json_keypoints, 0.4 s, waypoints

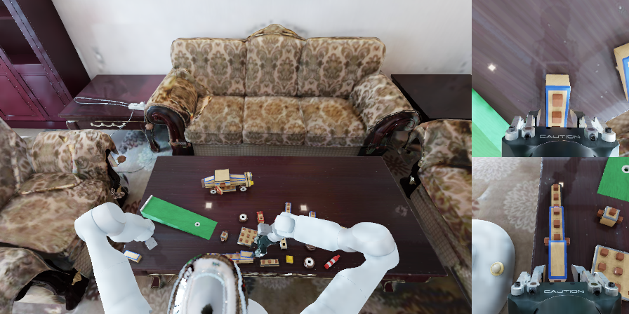R 417 -87 91, -3 48 -88, 100 4 -1, 43. L 535 507 20, 36 35 -86, -70 71 0, 49. Camera -81 -59 1262, 70 4 -71, 3 -100 -3
{"right": {"points": [421.2, -145.2, 196.1, 386.1, -88.5, 91.5, 448.8, -86.0, 90.7]}, "left": {"points": [492.4, 464.8, 123.8, 511.2, 531.4, 20.0, 559.5, 482.7, 20.1]}}

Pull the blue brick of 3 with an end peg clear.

{"right": {"points": [421.3, -145.3, 196.2, 385.9, -88.6, 91.6, 449.4, -86.1, 90.8]}, "left": {"points": [493.0, 467.0, 121.4, 528.9, 516.4, 17.6, 542.9, 502.2, 17.6]}}
